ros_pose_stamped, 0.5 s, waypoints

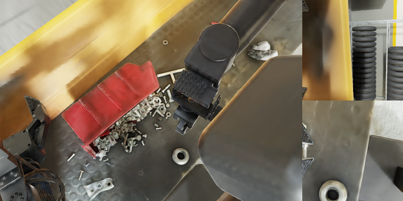R 225 -107 42, 0 -1 -100, -22 97 -1, 21. L 485 225 270, 95 -16 -28, -16 -99 2, 103. Camera 117 129 789, 29 -27 -92, -67 -74 0
right_pose: {position: {x: 0.2255, y: -0.1075, z: 0.0423}, orientation: {x: 0.113, y: -0.994, z: 0.004, w: 0.000}}
right_gripper: {position: 0.0209}
left_pose: {position: {x: 0.4846, y: 0.2251, z: 0.2702}, orientation: {x: 0.797, y: -0.059, z: 0.599, w: 0.055}}
left_gripper: {position: 0.1030}

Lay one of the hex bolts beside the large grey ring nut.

right_pose: {position: {x: 0.2228, y: -0.0955, z: 0.0487}, orientation: {x: 0.057, y: -0.998, z: 0.001, w: 0.001}}
right_gripper: {position: 0.0105}
